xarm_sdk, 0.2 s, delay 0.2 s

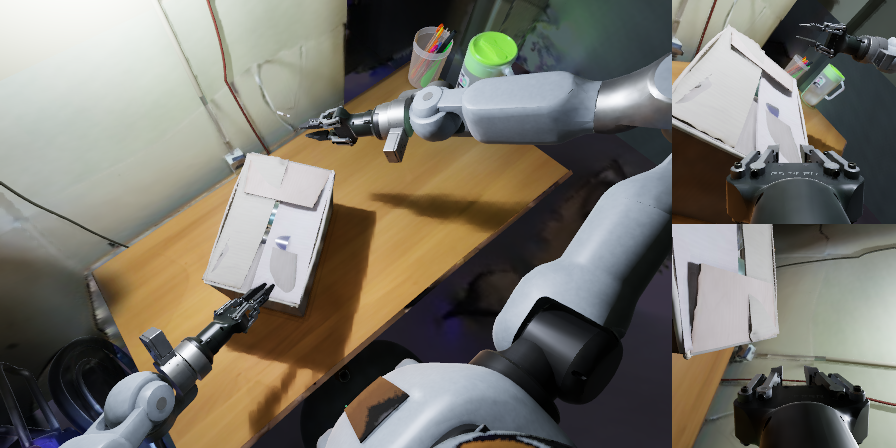R 581 -255 314, 72 55 -43, 34 26 90, 28. L 371 22 224, 22 -90 -37, -64 -42 64, 27. Camera 147 11 963, 30 -25 -92, -63 -77 0
right.set_servo_cartesian([581.1, -255.3, 314.0, 115.2, 0.0, 127.1])
right.set_gripper_position(236)
left.set_servo_cartesian([370.9, 21.6, 224.2, 120.0, -42.2, -7.3])
left.set_gripper_position(230)

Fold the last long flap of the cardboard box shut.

right.set_servo_cartesian([581.3, -255.6, 313.6, 115.2, 0.0, 126.7])
right.set_gripper_position(785)
left.set_servo_cartesian([367.1, 29.8, 265.8, 119.4, -42.3, -7.3])
left.set_gripper_position(783)
